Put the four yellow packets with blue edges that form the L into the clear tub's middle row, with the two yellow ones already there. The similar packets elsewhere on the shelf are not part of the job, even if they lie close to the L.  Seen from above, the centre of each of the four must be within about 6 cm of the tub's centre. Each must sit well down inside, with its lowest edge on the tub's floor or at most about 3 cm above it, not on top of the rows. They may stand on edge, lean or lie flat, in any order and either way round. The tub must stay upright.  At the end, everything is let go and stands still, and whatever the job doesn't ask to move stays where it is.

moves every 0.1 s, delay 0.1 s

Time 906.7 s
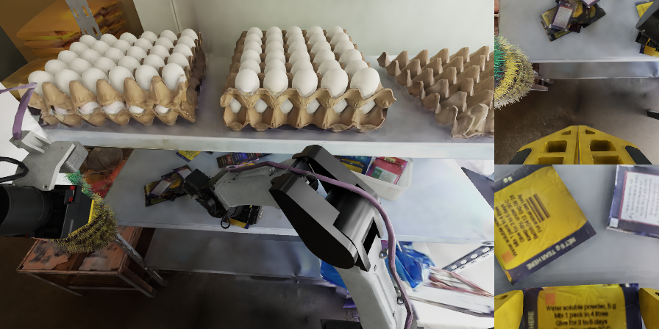C547 R486646343521581555594499465079 L434577299499587550600502498000

R537440516527501495500 L530534546517496498500
R551437519528501495500 L534535549518497498500
R555436524529501495500 L536534551519497497500
R557437527530501495500 L537533553519497497500
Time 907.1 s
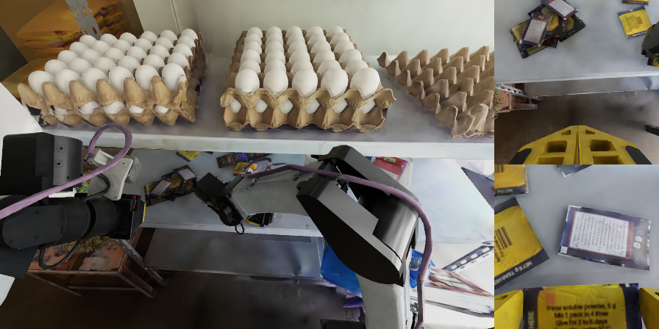C547 R501638343526571566594497465079 L447593309504582558600500493000

R556438526530501495500 L538531554520497497500
R555439526531500494500 L538531555518497496500
R554438526531501494500 L539532555517498496500
R555437526532501494500 L540532555516499496500
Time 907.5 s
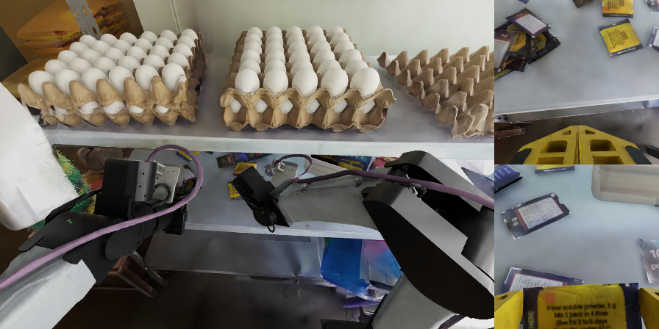C547 R522631347530556577594497465079 L461609321507576565599499490000

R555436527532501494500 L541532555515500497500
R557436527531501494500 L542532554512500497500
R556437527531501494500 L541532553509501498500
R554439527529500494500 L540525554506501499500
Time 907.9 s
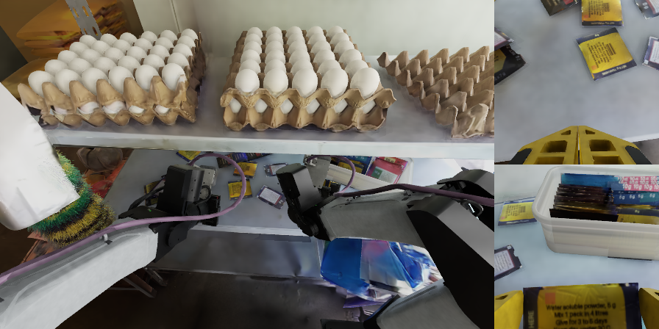C547 R544625353537538584592495461079 L474626334510575566599500486000

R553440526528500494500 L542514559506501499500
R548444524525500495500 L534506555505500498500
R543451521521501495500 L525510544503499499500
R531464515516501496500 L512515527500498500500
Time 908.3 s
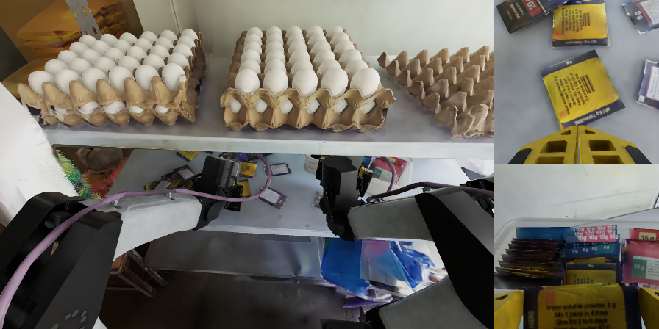C547 R563618359543523587590497456079 L484633350512574567599499483000

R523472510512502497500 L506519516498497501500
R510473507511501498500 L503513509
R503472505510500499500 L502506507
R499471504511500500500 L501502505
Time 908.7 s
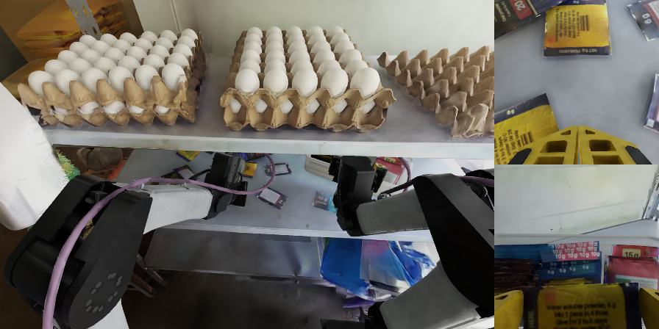C547 R569618361545521587589495455079 L486637353511576565599499484000

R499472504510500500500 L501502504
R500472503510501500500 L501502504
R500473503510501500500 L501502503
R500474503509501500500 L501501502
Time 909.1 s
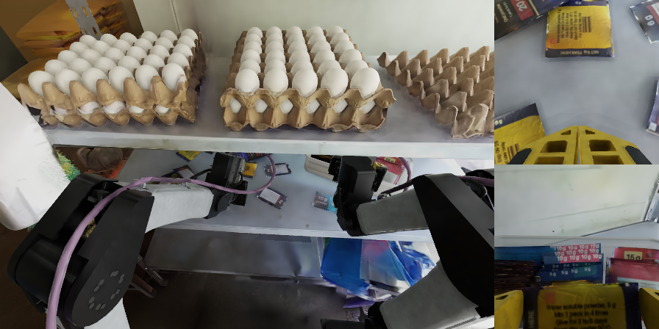C547 R569617361545519587589496455079 L486637354510575565599500485000

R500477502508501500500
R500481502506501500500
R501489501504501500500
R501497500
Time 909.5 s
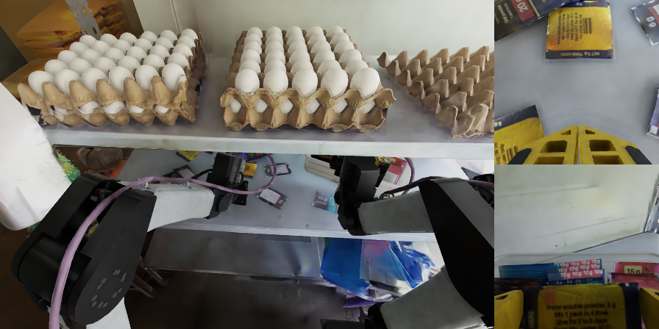C547 R569611362545513589589499455079 L486637354509575565599500486000

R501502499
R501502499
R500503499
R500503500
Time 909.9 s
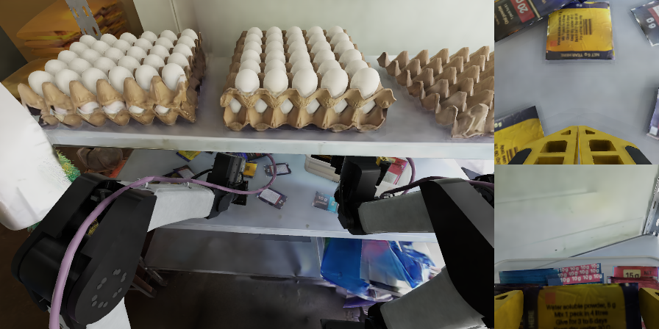C547 R569610362546512588589500454079 L486637354509575566599500486000

R500503500
R500503500
R500503500
R500503500
R500503500
R501503506 L502501505501501500540
R504503512499498500500 L504501511502502500540
R509502521 L505501516502502500540
R514501527 L504500518503502499540
R513505527500498500500 L503499518503502499540
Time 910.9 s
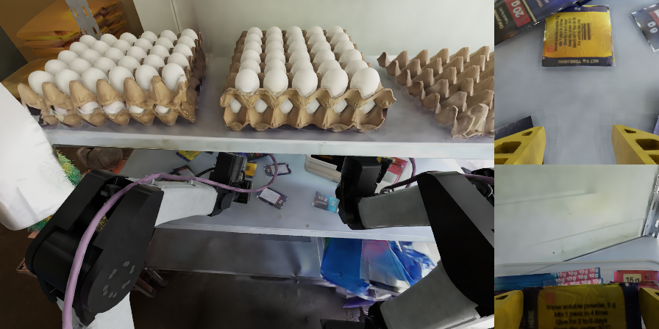C547 R573610366547511588588500453079 L487638358510574566599500485064

R511511525 L503499517503502499530
R506522518497498502500 L503500517502503499513
R504527512495498503500 L503500518502503499505
R501525508494498504500 L502501518502503499500
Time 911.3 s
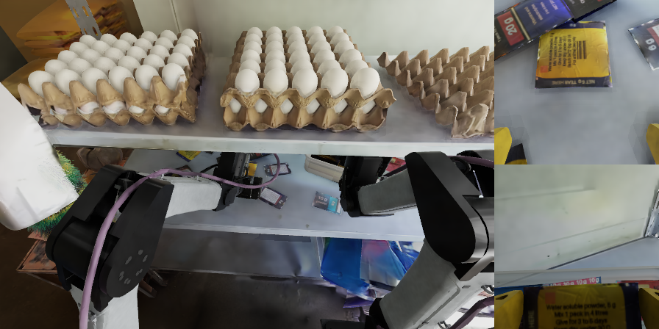C547 R576615372547515587588498452079 L489639363511572568599500484093

R501524506493498506500 L501501519502502500500
R500522504493499506500 L500501518502502500500
R500522503493499506500 L500500517502502499500
R499523501492499506500 L499502516
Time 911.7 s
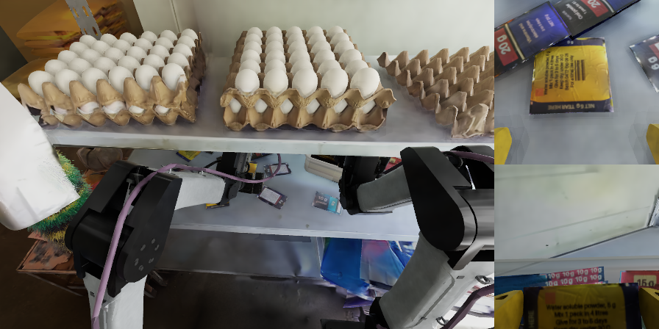C547 R577619373546520586588498453079 L491640368512571569599500483093

R499524501492499506500 L499504515502501499500
R499521501493499506500 L499507515
R499518501495499505500 L499509515
R499515501496499504500 L499510514
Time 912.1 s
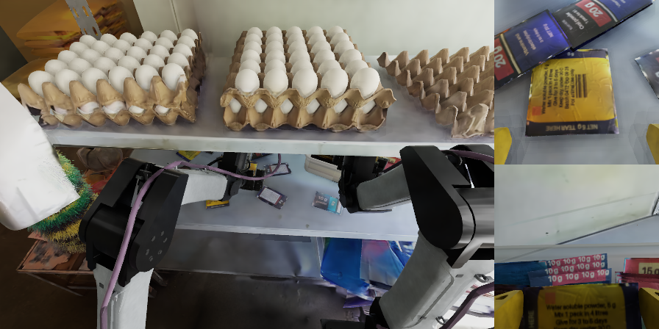C547 R576623373545526585589498454079 L491642372512570570599500483093

R500512501497499503500 L499510513
R500510502498499503516 L498509510500501500500
R500508502498499503516 L498509508
R500508502498499503510 L497507505
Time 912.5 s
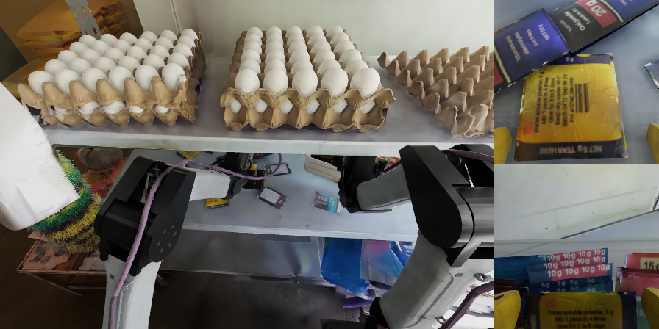C547 R576624373545528585589499454093 L492645375512570571599500483093

R500507501 L496507502
R499505501 L495507500497501500495
R499503500 L495508499497501501495
L495508498497501501492
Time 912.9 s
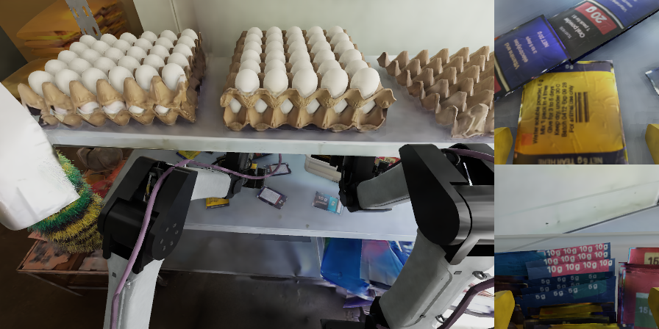C547 R576626373544530585589500454094 L492645377513569572599500483089

L497508496497500501492
L498507496497500501492
L499506496497500501492
L499504493497500500492
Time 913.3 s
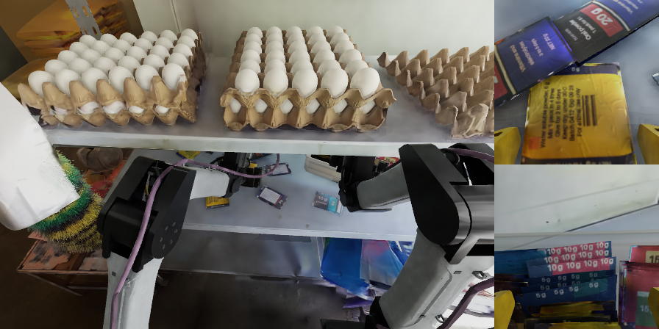C547 R576626373543530585589500455094 L491645377513569572599500483078

L498503490498500500492
L497503486498500500492
L496503483497500501492
L496504483496500501495
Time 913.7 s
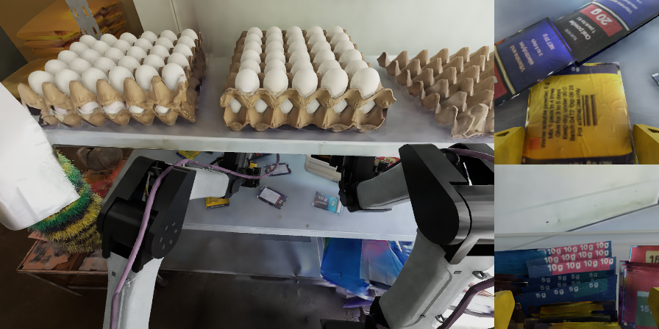C547 R576626373543530585589500455094 L491645377513568572598500483073

L497504484496500501495
L497504486496500501506
L497504486496500501500
L497504486495500501500
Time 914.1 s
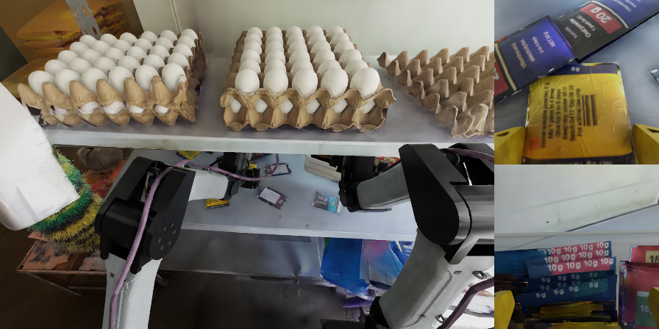C547 R576626373543530585589500455094 L491645376513568573598500483073

L497504486495500501500
L498503489496500501500
L498503492497499501500
L498503495
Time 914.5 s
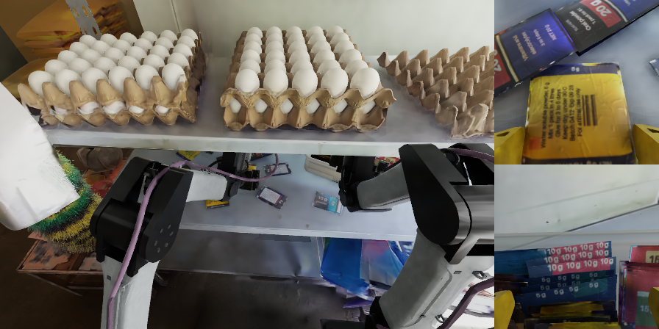C547 R576626373543530585589500455094 L490645374513569571598500482073

L498503497
L498503498
L498503498
L499503498
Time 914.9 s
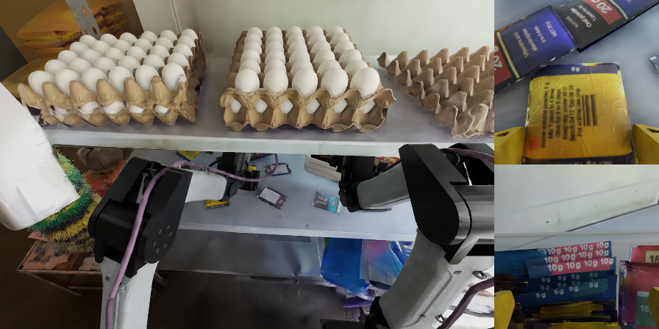C547 R576626373543530585589500455094 L490645374513570571598500483073

L499503499
L499503499
L499503499
L499502499
L499502499
L499502499
L499502500
L499502500
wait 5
L498500495
L497499490
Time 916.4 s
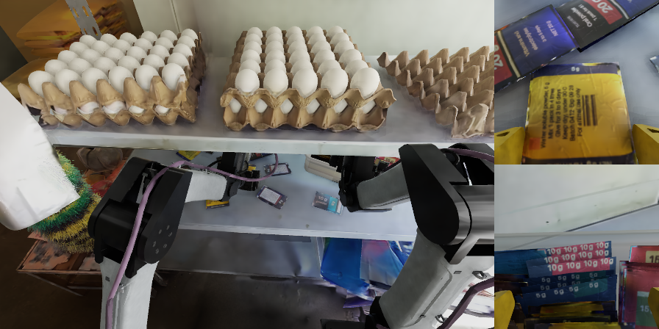C547 R576626373543530585589500455094 L490645374513570571599499483073

L497494483
L498490479500500500500
L502485470501500499500
L506480465503500498500
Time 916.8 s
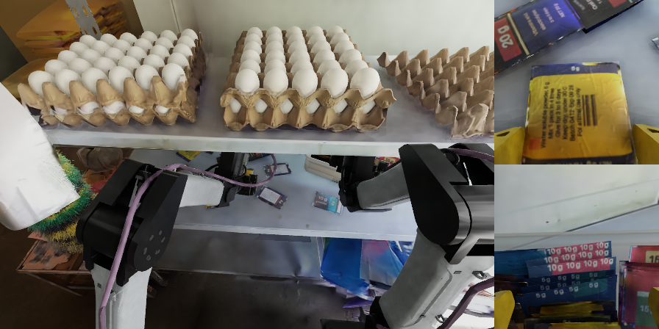C547 R576626373543530585589500454094 L487645366510571569599500485073

L509480459504500498500
L512481459506501497500
L513482460507501497500
L513484461507501496500
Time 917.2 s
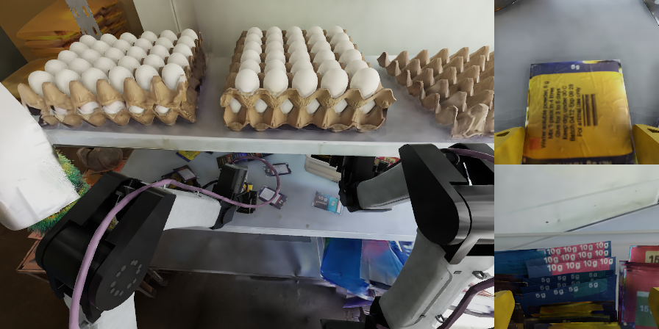C547 R576626373543530585589500454094 L488645348508574567599502486073

L514486464507501496500
L514488466507502496500
L513491475507503496500
L512495482506504497500
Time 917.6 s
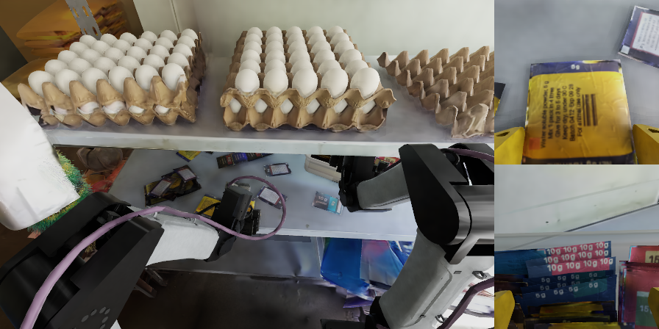C547 R576626373543530585589500454094 L490645334509573568599500487073

L510499491505504498500
L509503494503505499500
L509503496501505499500
L508504496500505500500
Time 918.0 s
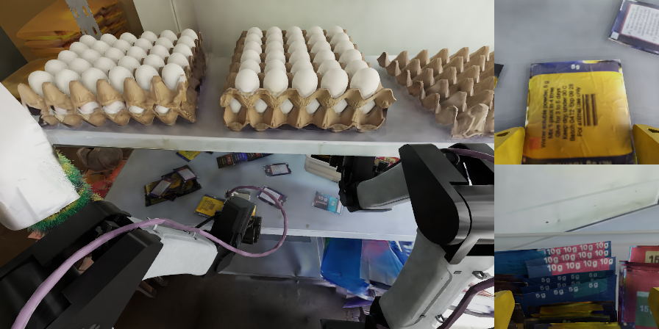C547 R576626373543530585589500454094 L490645332509569571599500488073

L508504496499505500522
L508503496499505500522
L508503497499505500514
L508503497499505500500
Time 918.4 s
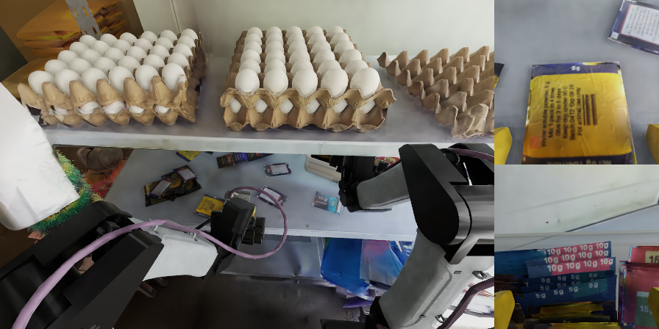C547 R576626373543530585589500454094 L490645331509569572599500488093

L508503497499505500500
L508503497499505500500
L508503497499506500500
L507503497499505500500
L507503497499505500500
L507503497499505500500
L506503498499504500500
L504503498499503500500
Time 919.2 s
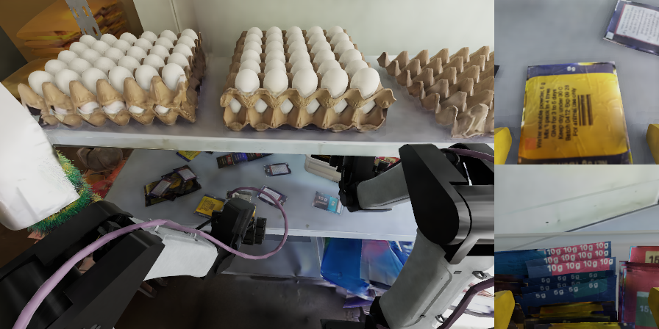C547 R576626373543530585589500454094 L491645331511569572599500485093

L503503498
L502502498
L501503498
L501503498
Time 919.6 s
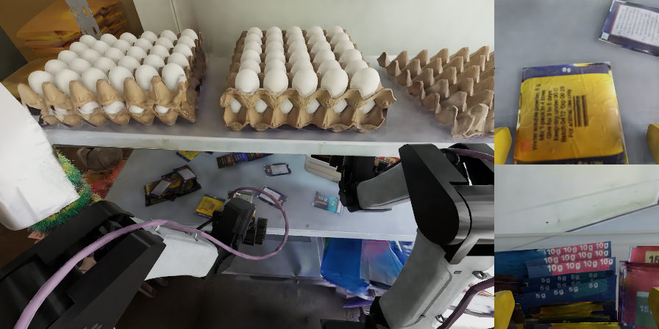C547 R576626373544530585589500454094 L491645331512569572599500484093

L501502498
L501502498
L501502498
L501502499
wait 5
R498498492499502500500 L498496494499501500500
R495497483498503500500 L497492489500502501500
R486498475496503501500 L487487479497502502460
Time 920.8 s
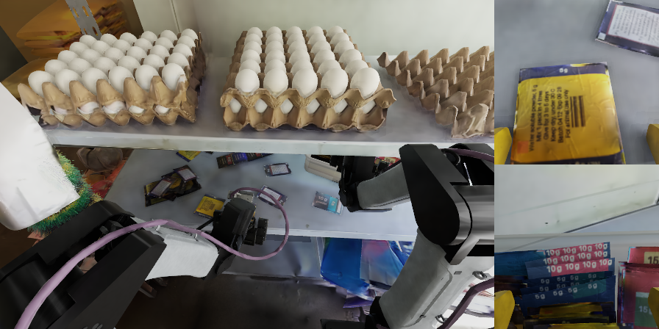C547 R577624372545529584588500453094 L492645330513569571598500482093

R475503470493502502500 L477483473496501503460
R457511469490501504500 L460474469493498504460
R446518466487500504500 L449466470493495504460
R438524464485499504500 L444456473495494503460
